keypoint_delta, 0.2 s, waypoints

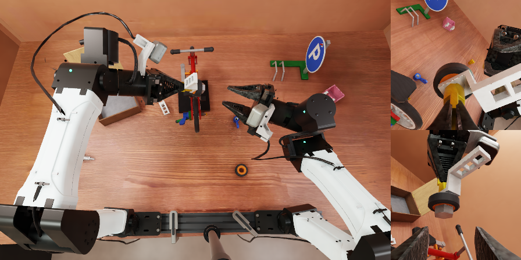R 72 478 244, -94 -6 34, 26 -76 60, 40. L -49 471 269, 90 42 16, 40 -61 -68, 5. Camera 786, -2 95 32, 100 2 0

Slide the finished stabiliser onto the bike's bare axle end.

R501495507500500494494504487 L506483492504490497511483492
